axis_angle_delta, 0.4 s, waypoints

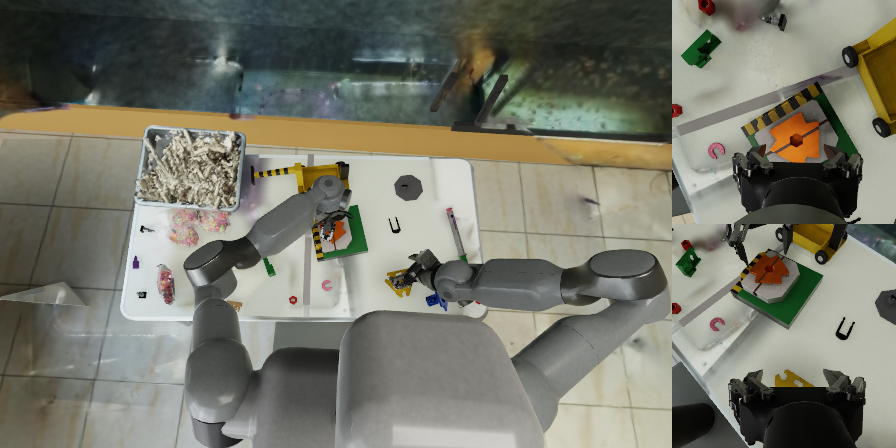R 356 -154 128, 27 31 -91, 75 -67 0, 89. L 485 63 95, -1 0 -100, 96 -28 -1, 89. Camera 70 47 1388, 32 0 -95, 5 -100 1

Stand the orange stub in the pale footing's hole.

right position: 0.0 0.0 0.0; rotation: 0.53 -0.84 -0.08 0.1
left position: 0.3 -0.3 7.5; rotation: -0.47 -0.57 -0.67 0.8; gripper: 8.9
